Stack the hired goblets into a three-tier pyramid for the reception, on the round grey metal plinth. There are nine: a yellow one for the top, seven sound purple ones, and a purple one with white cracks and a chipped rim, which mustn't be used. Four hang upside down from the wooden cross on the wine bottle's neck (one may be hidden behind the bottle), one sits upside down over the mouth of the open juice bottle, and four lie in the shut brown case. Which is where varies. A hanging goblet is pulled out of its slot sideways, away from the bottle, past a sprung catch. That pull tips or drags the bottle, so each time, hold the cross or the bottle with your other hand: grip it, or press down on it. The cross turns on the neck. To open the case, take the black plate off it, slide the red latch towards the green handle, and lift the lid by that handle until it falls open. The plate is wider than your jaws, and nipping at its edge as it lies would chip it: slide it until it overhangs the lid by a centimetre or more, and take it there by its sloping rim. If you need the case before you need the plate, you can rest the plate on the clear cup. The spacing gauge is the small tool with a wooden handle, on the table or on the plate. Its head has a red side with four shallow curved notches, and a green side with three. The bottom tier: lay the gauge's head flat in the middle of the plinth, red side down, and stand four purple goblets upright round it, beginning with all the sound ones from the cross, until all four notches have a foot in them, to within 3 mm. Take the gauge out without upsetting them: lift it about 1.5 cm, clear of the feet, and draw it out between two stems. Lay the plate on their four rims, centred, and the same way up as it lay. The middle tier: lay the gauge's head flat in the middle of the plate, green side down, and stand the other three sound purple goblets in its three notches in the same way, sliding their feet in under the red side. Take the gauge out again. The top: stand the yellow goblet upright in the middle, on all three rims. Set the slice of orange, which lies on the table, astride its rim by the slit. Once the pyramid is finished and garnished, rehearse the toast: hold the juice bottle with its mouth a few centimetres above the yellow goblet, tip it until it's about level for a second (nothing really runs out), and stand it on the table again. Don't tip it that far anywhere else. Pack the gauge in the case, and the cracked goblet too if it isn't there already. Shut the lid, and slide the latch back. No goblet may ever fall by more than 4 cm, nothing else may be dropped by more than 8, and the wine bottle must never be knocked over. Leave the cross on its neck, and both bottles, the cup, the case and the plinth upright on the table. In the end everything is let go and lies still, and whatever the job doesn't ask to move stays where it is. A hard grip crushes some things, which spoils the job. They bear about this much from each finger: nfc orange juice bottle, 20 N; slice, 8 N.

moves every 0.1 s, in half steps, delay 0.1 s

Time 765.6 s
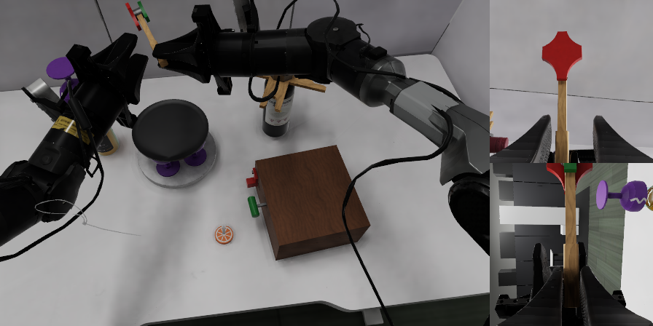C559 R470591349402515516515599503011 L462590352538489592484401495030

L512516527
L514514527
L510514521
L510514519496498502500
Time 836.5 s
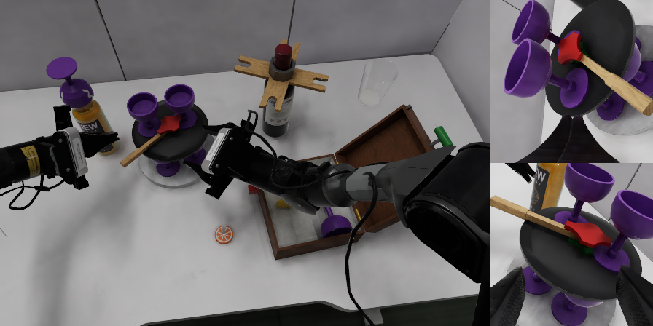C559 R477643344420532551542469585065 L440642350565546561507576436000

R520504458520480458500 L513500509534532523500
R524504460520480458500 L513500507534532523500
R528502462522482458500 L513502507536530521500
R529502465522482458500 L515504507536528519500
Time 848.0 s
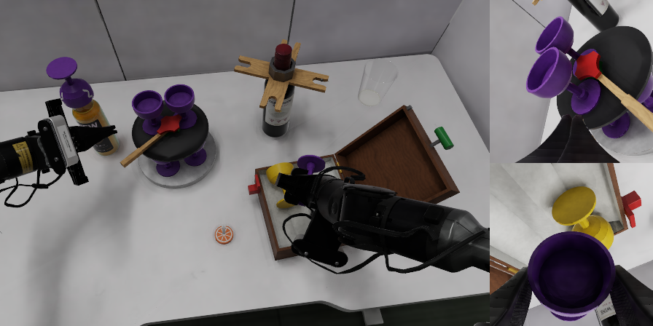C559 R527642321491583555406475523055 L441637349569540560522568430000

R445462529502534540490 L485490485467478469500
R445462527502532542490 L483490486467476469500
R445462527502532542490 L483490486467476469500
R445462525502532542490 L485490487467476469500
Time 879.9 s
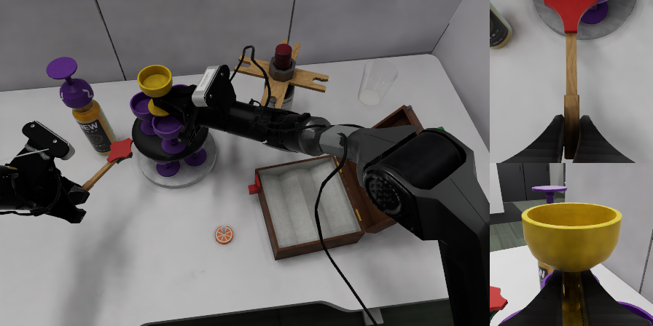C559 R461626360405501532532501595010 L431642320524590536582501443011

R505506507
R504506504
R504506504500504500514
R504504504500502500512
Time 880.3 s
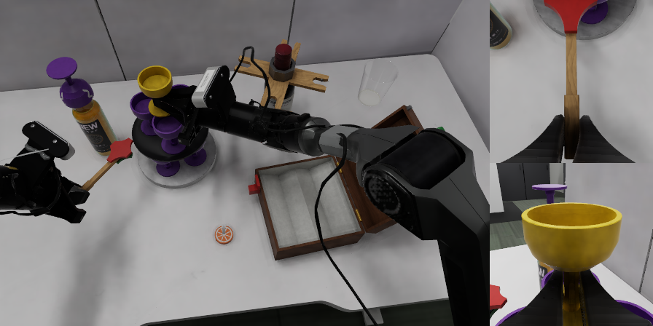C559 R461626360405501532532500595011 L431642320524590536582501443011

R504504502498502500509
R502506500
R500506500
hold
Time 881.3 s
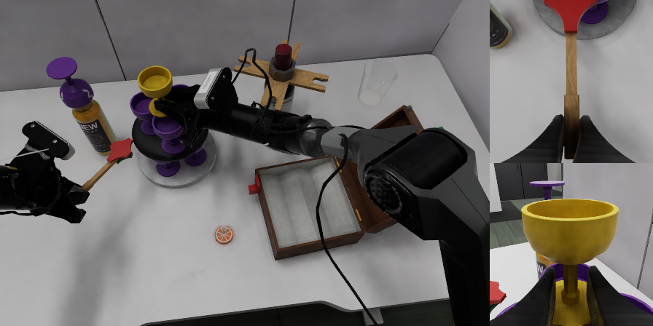C559 R463627359406502533533501594021 L431642320524590536582501443011

R539490490496506496500
R549488486494508495500
R549484488499514486527
R543480496506520476527
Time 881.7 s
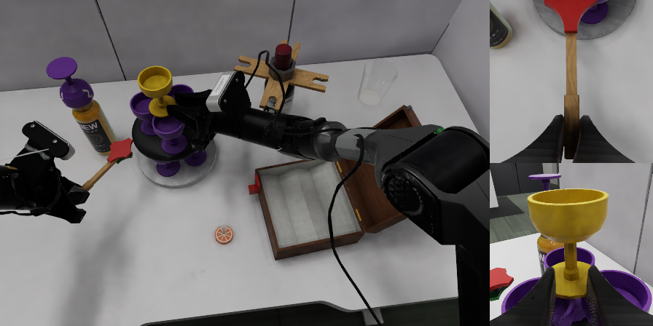C559 R469627357407506536536505593027 L431642320524590536582501443011

R534480505515524467515
R527484511517524463500
R522490506520522460500
R522494502520518458500
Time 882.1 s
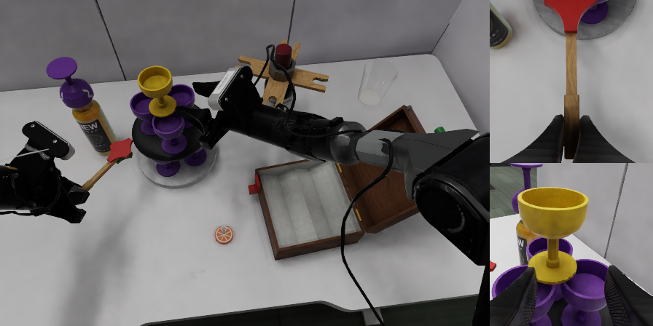C559 R475625358414518548547492588047 L431642320524590536582501443011

R524500498520514454500
R526502496520512454500
R527508492518508451500
R527510490516506451500
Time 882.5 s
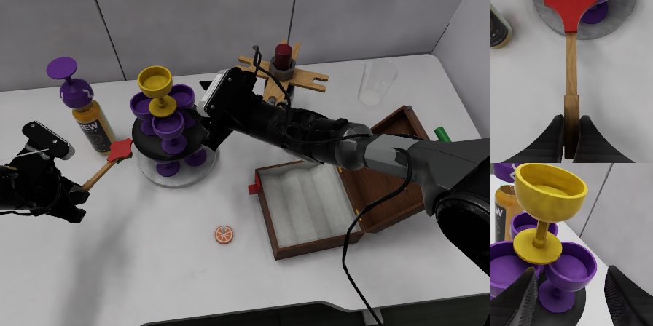C559 R478625358423531556549473583047 L431642320524590536582501443011

R525514486514502451500
R524514482513498451500
R522518478511494451500
R520520474509492451500
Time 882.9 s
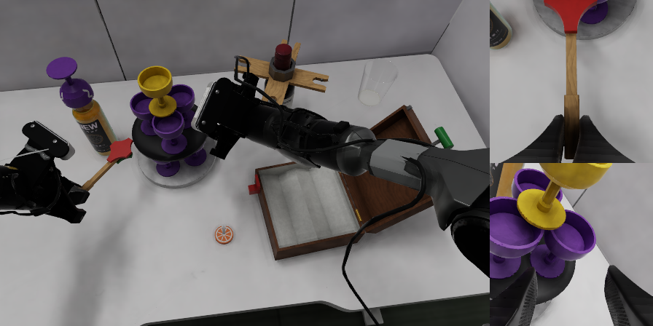C559 R483629356435548560538453579047 L431642320524590536582501443011

R519520472507488450500
R517518469507486450500
R513520467505482450500
R511520465500482454500
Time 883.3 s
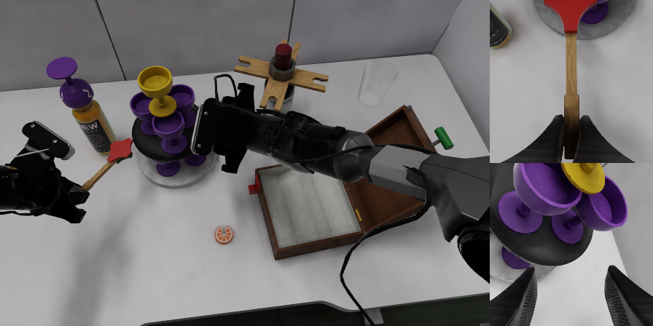C559 R486635350447563557518443580047 L431642320524590536582501443011

R510522461498480456500
R508524459496478457500
R506528456494476457500
R504532454492474459500
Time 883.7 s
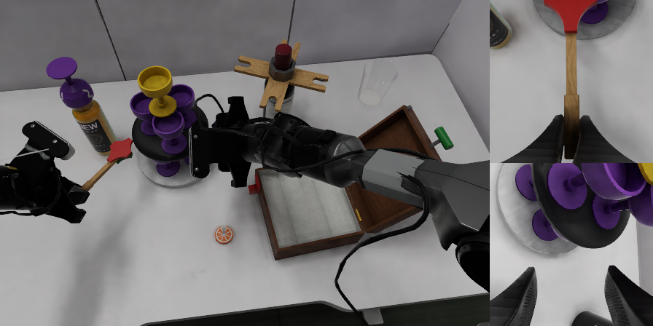C559 R488640345457575551498443582047 L431642320524590536582501443011

R505538450490472459500
R505542448488470461500
R505540448486470461500
R503540448483468462500
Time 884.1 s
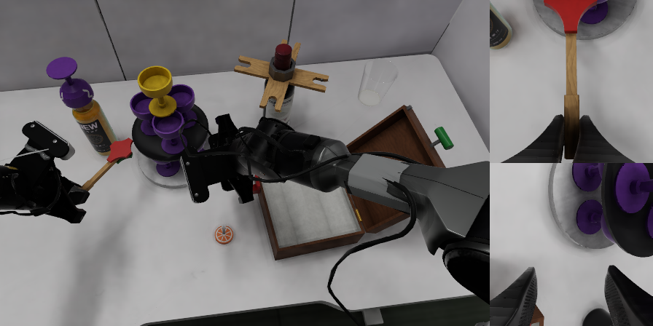C559 R489646336469587539471453583047 L431642320524590536582501443011

R503540446483468464500
R503540444481466466500
R503540444481466468500
R503538444479464468500
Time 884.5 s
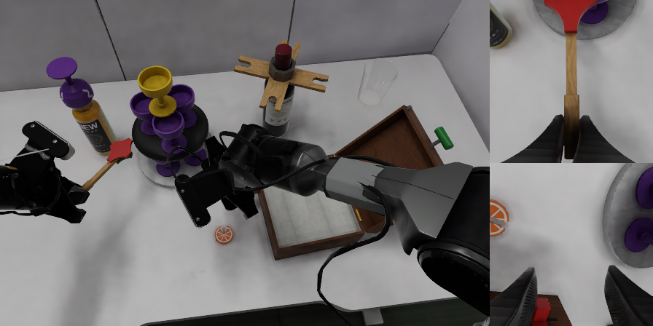C559 R489653327481595525449469580047 L431642320524590536582501443011

R503524462486476479500
R503522464486478481500
R503520468488480483500
R503518468485478485500
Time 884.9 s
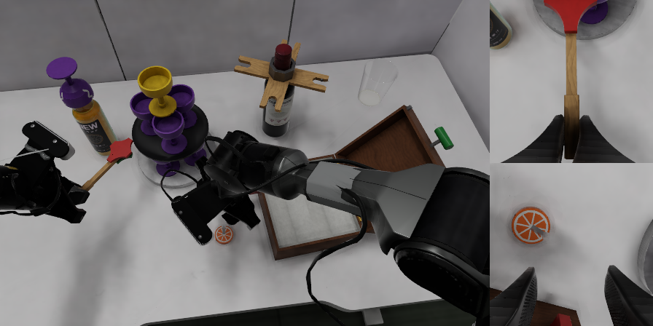C559 R489658321489598514435482574047 L431642320524590536582501443011

R504514474489482487500
R502510478491484489500
R502508482493486491500
R502508482491488491500
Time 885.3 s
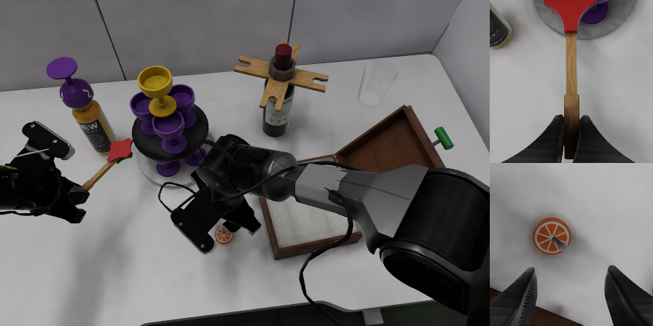C559 R490661317494600508427490568047 L431642320524590536582501443011

R502508482491488491500
R502508480491488491500
R502508480493486491500
R501506484495490493500
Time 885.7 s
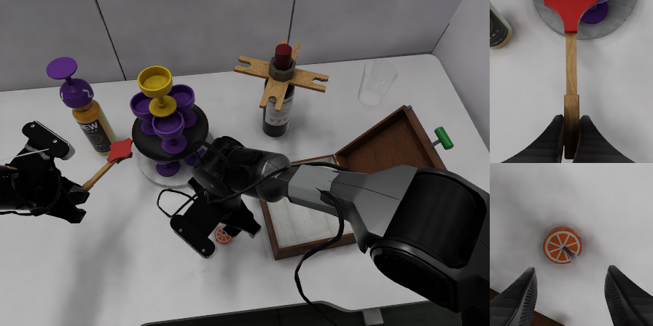C559 R490663314497600503423496564047 L431642320524590536582501443011

R503502490497494494500
R503500494496496496500
R502498496
hold
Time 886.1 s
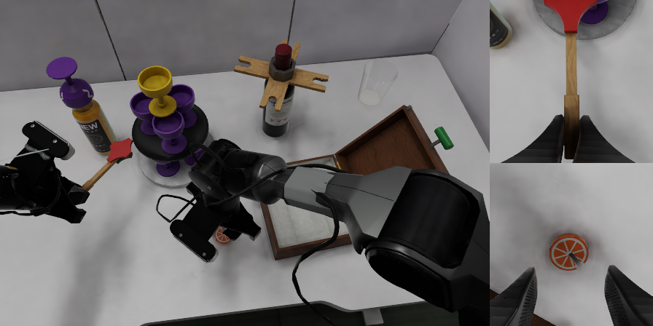C559 R490664313499600501421498562048 L431642320524590536582501443011

R502496498
hold
hold
hold
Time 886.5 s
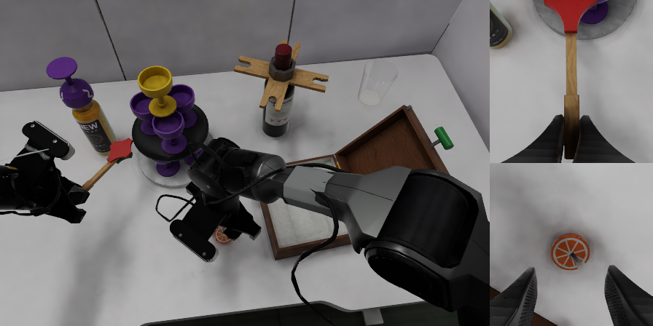C559 R490663313500600500421499561048 L431642320524590536582501443011

hold
hold
R498514502
R498528502
R498524502
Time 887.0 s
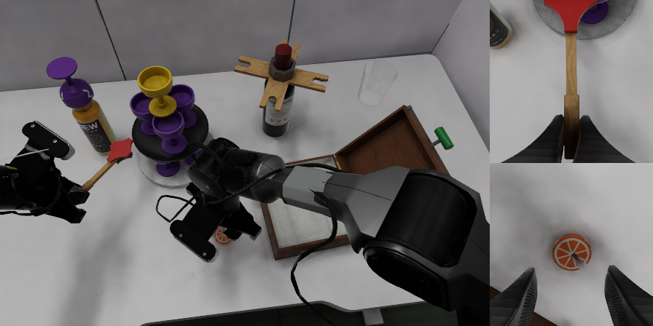C559 R490664313501600500421501561048 L431642320524590536582501443011

R498526502
R498528502504502502500
R498530502
R498522502
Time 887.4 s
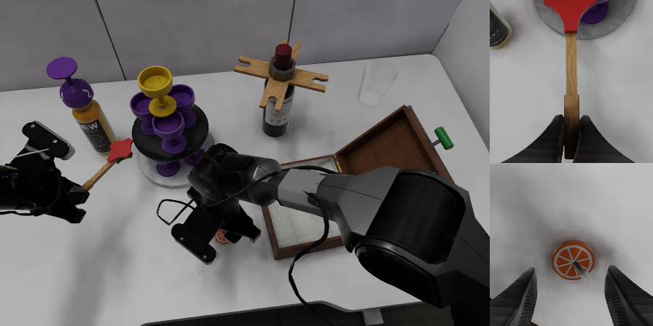C559 R490668312501600499421501561048 L431642320524590536582501443011

R500520502
R500520502
R500522502
R500524502
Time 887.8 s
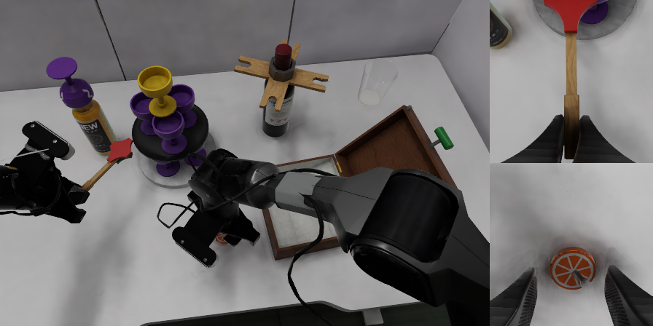C559 R490671312501600500421501561048 L431642320524590536582501443011

R498520502
R500514502
R500510502
R500506502502502500491
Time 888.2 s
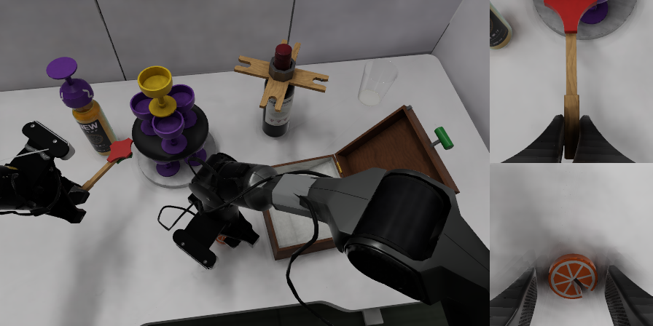C559 R490673312501600499421501561048 L431642320524590536582501443011

R500506502502502500491
R500506502502502500495
R500504502
hold
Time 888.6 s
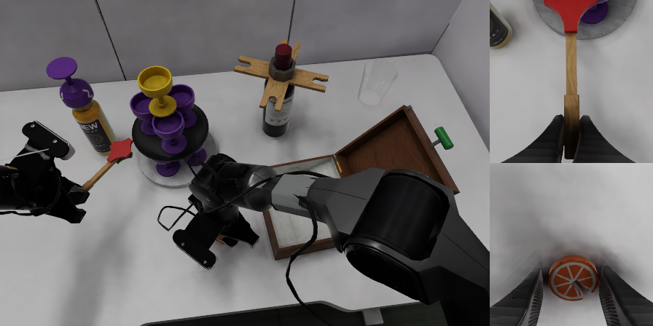C559 R490673312501600499421501562039 L431642320524590536582501443011

hold
hold
hold
hold
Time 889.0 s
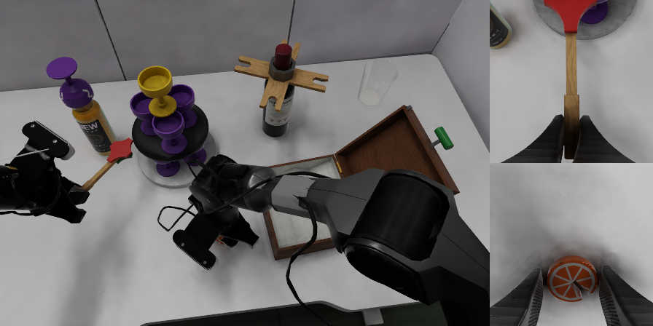C559 R490674312500600500421500562039 L431642320524590536582501443011

hold
R500500500500498500495
R500500500500498500495
hold
hold
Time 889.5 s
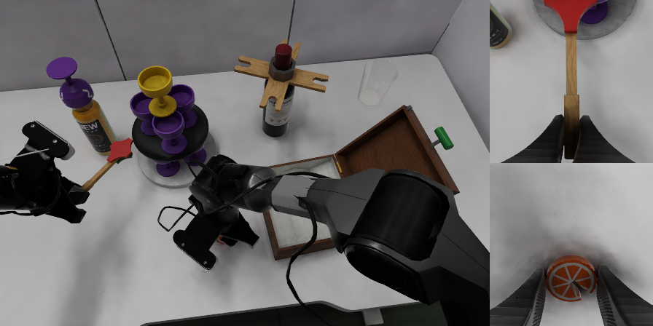C559 R490674312501600500421500562036 L431642320524590536582501443011

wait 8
R502474504502504502500
R501450506504506502500
R502446522511518509500
R501452534517530516500
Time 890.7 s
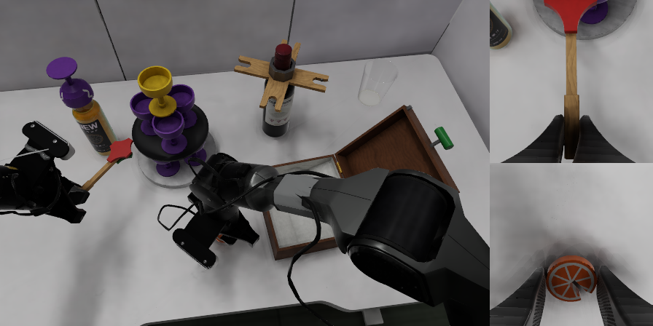C559 R489671313499600502422498562036 L431642320524590536582501443011

R500462544520538522500
R497470554522542526500
R493468560522542528500
R491464559521540530500
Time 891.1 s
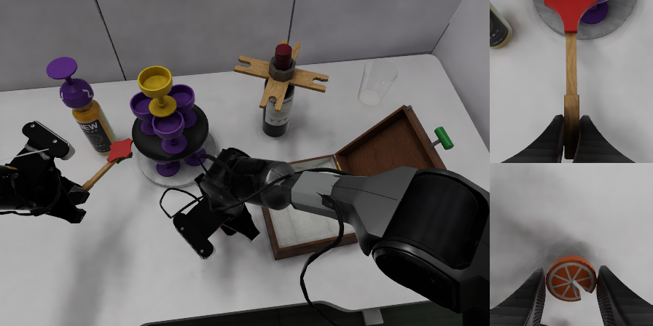C559 R490667317493599511432487572036 L431642320524590536582501443011

R491460559519538532500
R491456559519538536500
R490454561517538538500
R490450561517538538500
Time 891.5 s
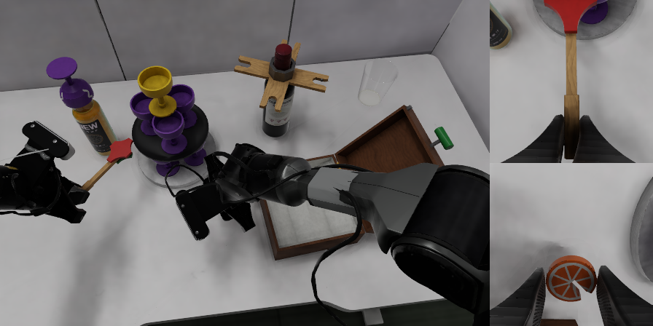C559 R488662327480595526454468583036 L431642320524590536582501443011

R488448561514536539500
R489444559514534541500
R489442559512532543500
R489438557512532543500
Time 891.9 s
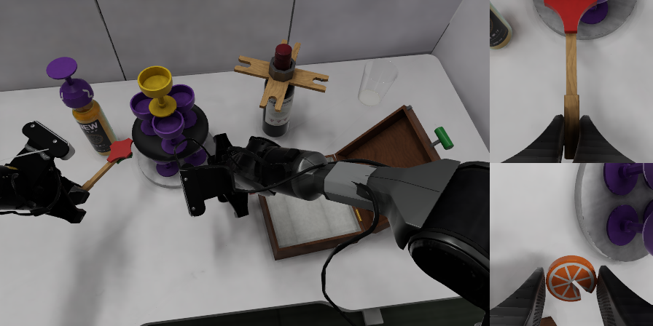C559 R487656335468587537477455586036 L431642320524590536582501443011

R489436557510532545500
R489434555508530547500
R491430553508528549500
R491428551506526549500
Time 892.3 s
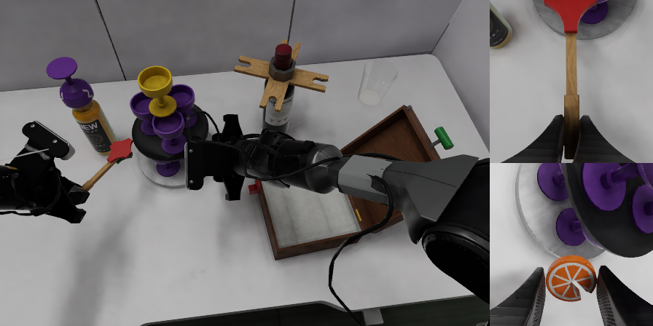C559 R485649344457577548502448585036 L431642320524590536582501443011

R491426549503524551500
R490424547501522550500
R490422545501520552500
R490420543499520554500
